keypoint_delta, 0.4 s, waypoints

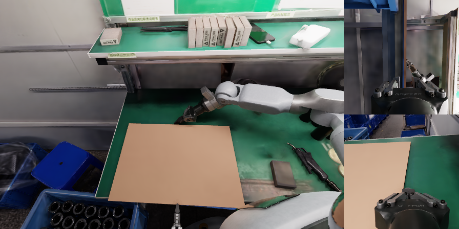R -6 697 512, -81 58 -13, -8 11 99, 0. L -4 699 120, 3 0 100, 0 -100 0, 29. Camera 707, -3 77 63, 100 3 0

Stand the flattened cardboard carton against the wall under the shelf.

R500500500500500501500500501 L499490497500496499500505499
